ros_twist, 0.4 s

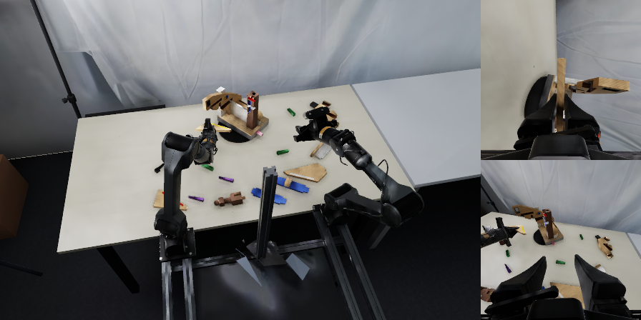R 239 -223 279, 85 20 -49, 26 -96 6, 50. L 446 104 115, 93 -23 -29, 30 -3 95, 10. Camera -560 166 1146, 62 -12 -78, -18 -98 0

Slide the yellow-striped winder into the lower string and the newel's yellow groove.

right_twist: {linear: {x: -0.001, y: 0.000, z: 0.001}, angular: {x: 0.00, y: 0.00, z: 0.00}}
right_gripper: {position: 0.050}
left_twist: {linear: {x: 0.060, y: -0.055, z: 0.001}, angular: {x: -0.03, y: -0.31, z: -0.08}}
left_gripper: {position: 0.000}
